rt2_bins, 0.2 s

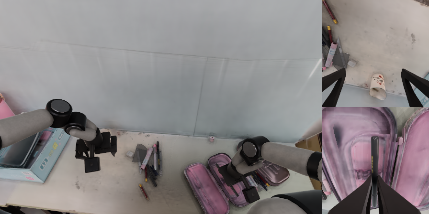R 336 -264 46, 8 3 -100, -38 93 0, 8. L 372 220 171, 0 -1 -100, -18 98 -1, 89. Camera -4 -13 792, 71 2 -70, 1 -100 -2

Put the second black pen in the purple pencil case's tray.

0 128 127 124 128 128 128 255 128 128 128 128 128 128 2
